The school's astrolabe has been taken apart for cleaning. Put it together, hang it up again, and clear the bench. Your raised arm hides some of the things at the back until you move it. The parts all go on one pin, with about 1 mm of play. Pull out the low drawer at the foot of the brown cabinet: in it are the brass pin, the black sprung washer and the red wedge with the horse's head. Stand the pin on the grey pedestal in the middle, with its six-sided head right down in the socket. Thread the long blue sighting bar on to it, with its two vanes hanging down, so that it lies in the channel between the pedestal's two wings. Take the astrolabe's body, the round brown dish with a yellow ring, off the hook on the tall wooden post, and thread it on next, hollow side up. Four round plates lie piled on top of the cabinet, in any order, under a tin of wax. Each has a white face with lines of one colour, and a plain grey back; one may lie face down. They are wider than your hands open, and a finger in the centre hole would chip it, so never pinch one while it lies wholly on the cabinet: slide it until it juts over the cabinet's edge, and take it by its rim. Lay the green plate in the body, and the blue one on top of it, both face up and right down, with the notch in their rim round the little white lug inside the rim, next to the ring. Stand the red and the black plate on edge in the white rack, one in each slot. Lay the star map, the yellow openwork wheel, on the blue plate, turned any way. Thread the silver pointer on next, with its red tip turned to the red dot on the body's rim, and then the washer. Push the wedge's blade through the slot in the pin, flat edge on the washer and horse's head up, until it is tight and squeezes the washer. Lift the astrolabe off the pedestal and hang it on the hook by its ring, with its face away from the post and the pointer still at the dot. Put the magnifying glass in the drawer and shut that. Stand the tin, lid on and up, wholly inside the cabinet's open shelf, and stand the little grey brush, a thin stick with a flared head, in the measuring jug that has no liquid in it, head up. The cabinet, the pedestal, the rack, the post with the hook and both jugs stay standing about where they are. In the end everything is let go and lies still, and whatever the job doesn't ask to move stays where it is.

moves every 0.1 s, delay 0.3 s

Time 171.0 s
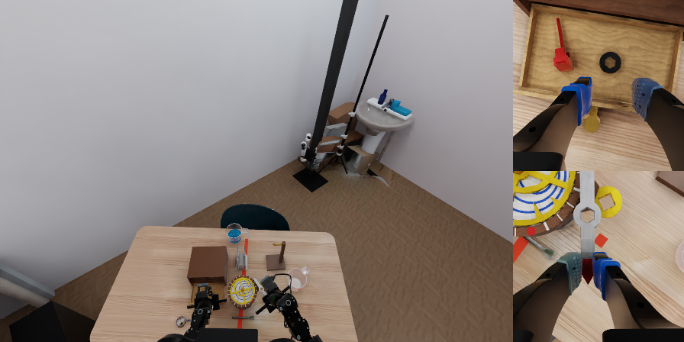C545 R512767326472590535582503557012e555728260 L449790332490582556599500517035e438737252

R470484506505493502490
R475485506505494502490
R479486506505495502490
R487488507505497502490
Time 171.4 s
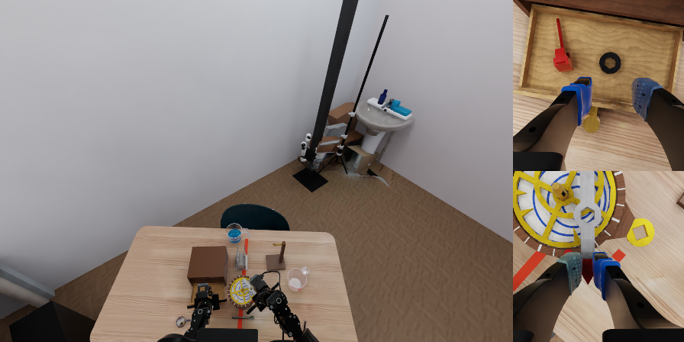C545 R502764326470590532577503564012e550732266 L449790332490582556598500517035e438737252

R492493507504499502490
R495498506504499502490
R494500505504499502490
R495501505503499501490
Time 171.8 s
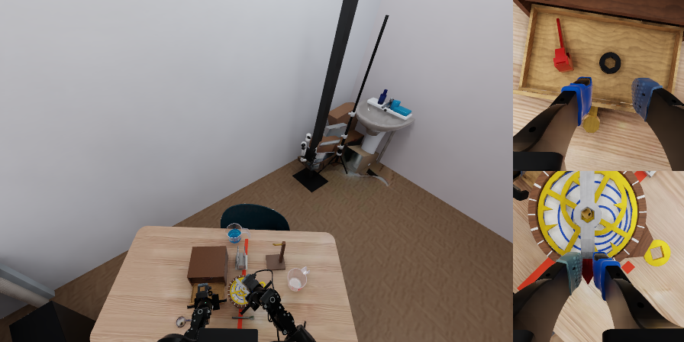C545 R495763326468589531573502568012e547734269 L449790332490582556598500517035e438737252

R495501504503499502490
R495500504504499502490
R496499504503500502490
R497497504503500502490
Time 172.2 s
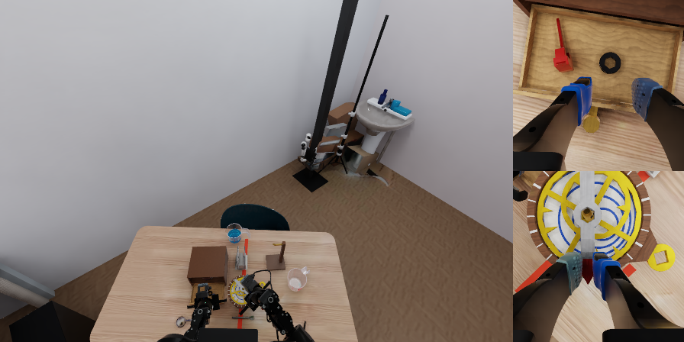C545 R494765327468589531572502569012e546734269 L449790332490582556598500517035e438737252

R498495504503500501490
R498494504503500501490
R498493504503500502490
R498493505503500502490
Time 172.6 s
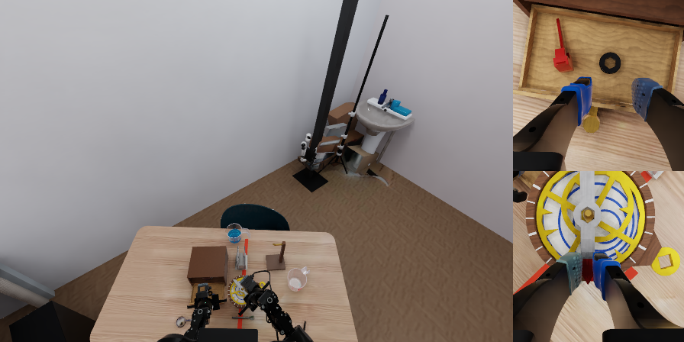C545 R494766327467589532572502569012e546734268 L449790332490582557599500517035e438737252

R499495504
R500497503
R500497502
R500498502
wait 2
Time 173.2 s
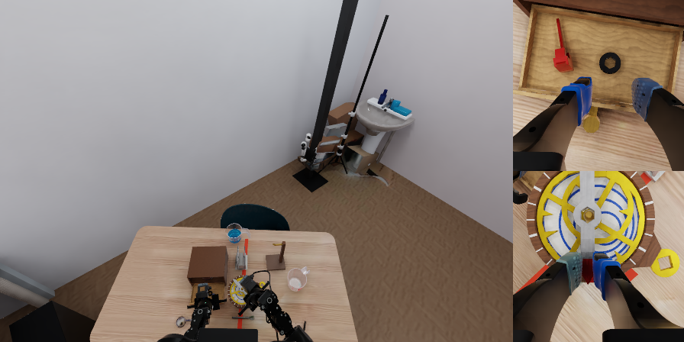C545 R493766327467588533572502569012e546734268 L449790332490582557599500517035e438737252

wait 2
R500500499501499500490
hold
R499502499
R499504499
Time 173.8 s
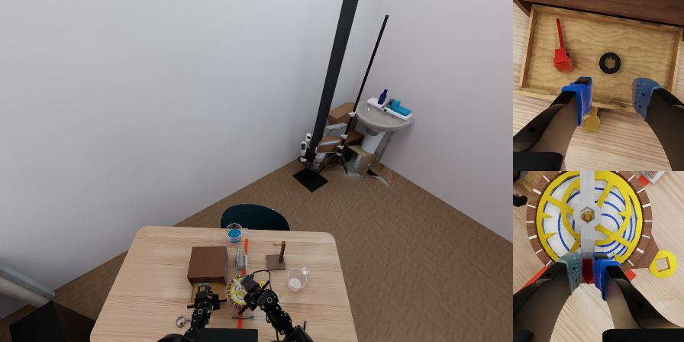C545 R493766328466588533572501569012e546734268 L449790332490582557599500517035e438737252

R500505499
R500507498
R500505498
R500504497
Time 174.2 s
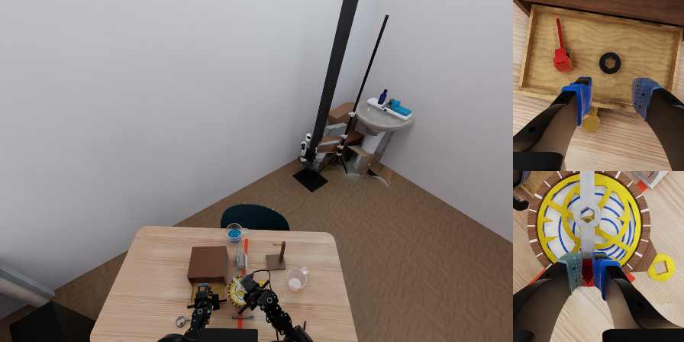C545 R493765328466587535572501569012e546734268 L449790332490582557599500517035e438737252

R500502498
R500502498
R500502498
R500502498
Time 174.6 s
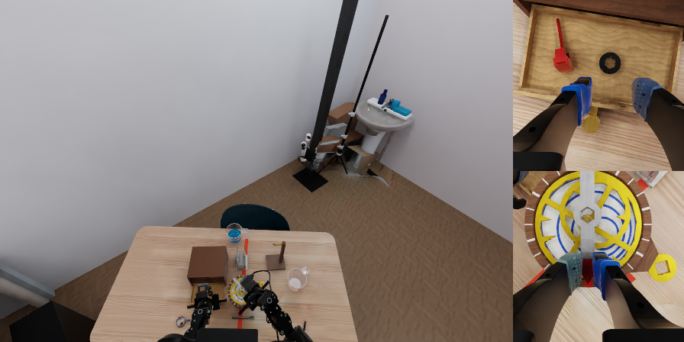C545 R493766328466587535572501569012e546734268 L449790332490582557599500517035e438737252

R500502499
R500501499
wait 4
R500502500501500499490
R501504499500500498490
R501506499
R501508499
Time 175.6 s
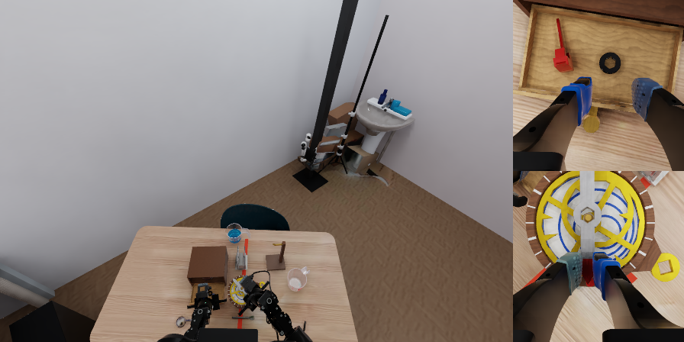C545 R493767328466587535572500570012e546734268 L449790332490582557599500517035e438737252

R500508499
R500508500
R500508500
R500508500
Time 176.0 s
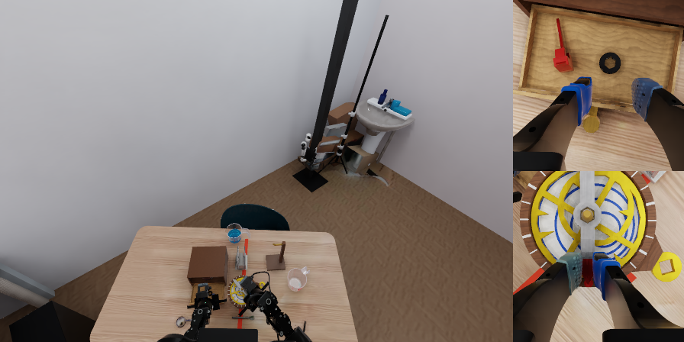C545 R493769327467588534572499570012e546734267 L449790332490582557599500517035e438737252

R500505500
hold
R499500500500500500514
R500500500500500500513
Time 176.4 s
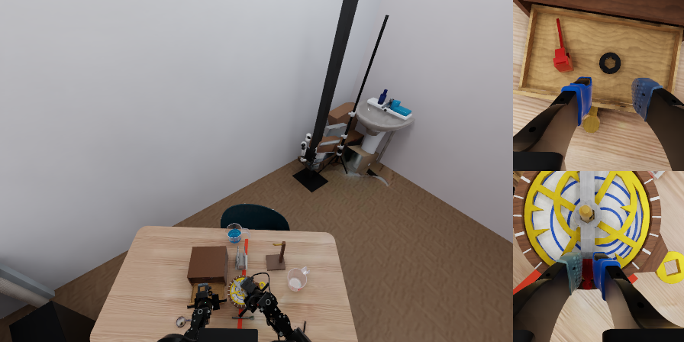C545 R494772327467588534572499570012e546734267 L449790332490582557599500517035e438737252

R500500500500500500511
hold
hold
hold
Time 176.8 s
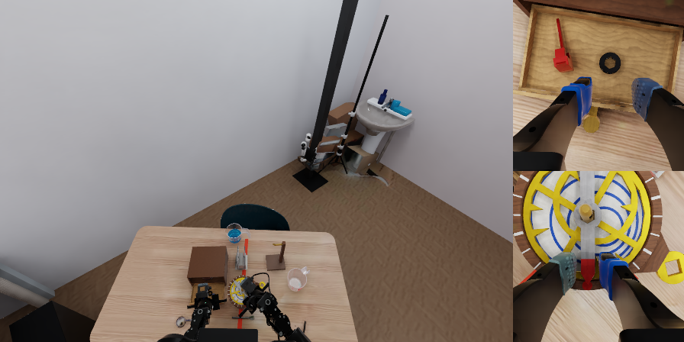C545 R493772327468588534572499570023e546735267 L449790332490582557599500517035e438737252

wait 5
R500488499 L499504507
R501477497 L498508515500499500500
R511474492 L498511516
R524479487 L500512514500499500500
R524491488 L501509508
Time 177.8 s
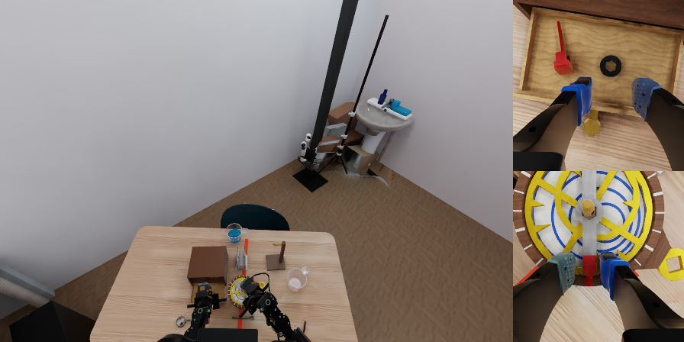C545 R493769326467589533571501570024e547734266 L447792334489582556598501518035e438737254

R524502486 L502507505
R524507485 L501507503
R526509484 L501508502e496500506
R522508485 L501507501e495500506
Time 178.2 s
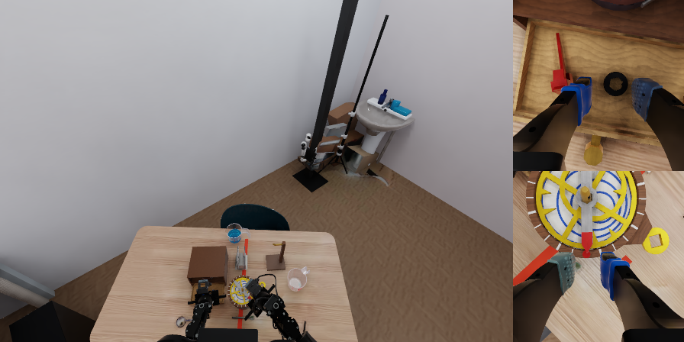C545 R500763322466587535572500570024e553730262 L447795338487582557598502519035e439738258

R515505489 L501505501
R512504491 L497503501
R510502493
R510502494
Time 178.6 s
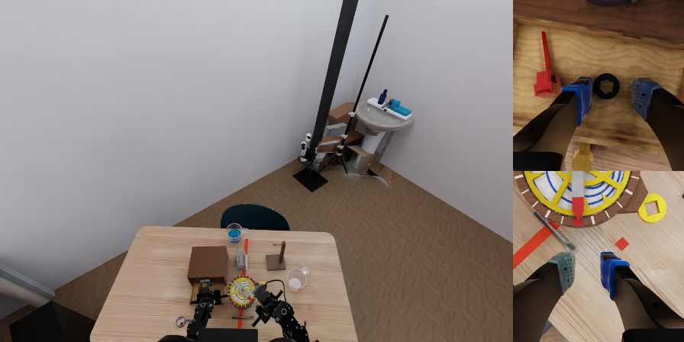C545 R508766318467588534572500569024e559724256 L448797339489582557598500519035e439738260

R508502495
R507502495
R507502495
R508502495
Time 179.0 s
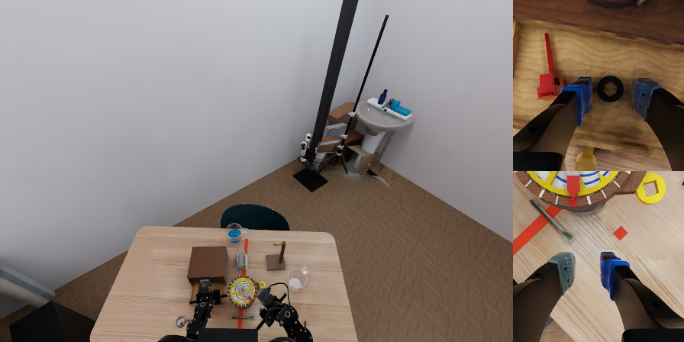C545 R510767316467588534572500569024e561721254 L448798339489582556598500519035e439738260

R506501496
R504500498 L500500500500500500464
L500500500500500500464
L500500500500500500478
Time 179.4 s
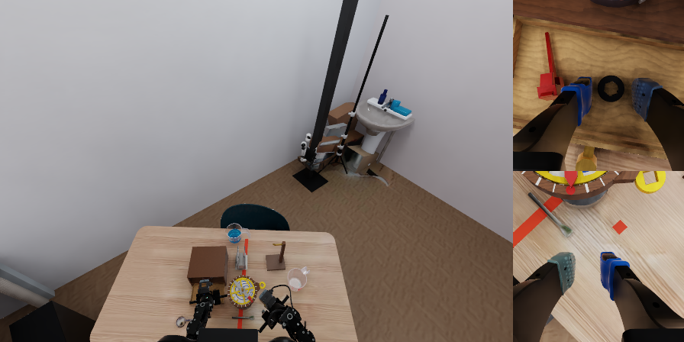C545 R513768314467588534572500569024e562719252 L448798339489582556598501519035e439738260

L500500500500500500479
L500500500500500500479
L500500500500500500479
hold
hold
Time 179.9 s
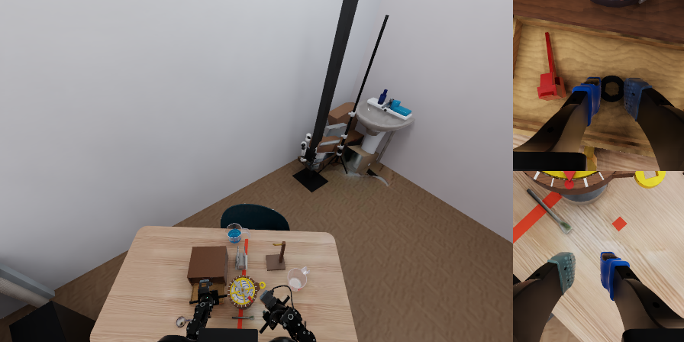C545 R513768314468588534572500569024e563718252 L448798339489582556598501519021e438738260

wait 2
R509500500 L501486499
R519500500 L501473499
R524502499 L505464496501505497490
R524504497 L507466489500508496490
R521503497 L507467487499509496490
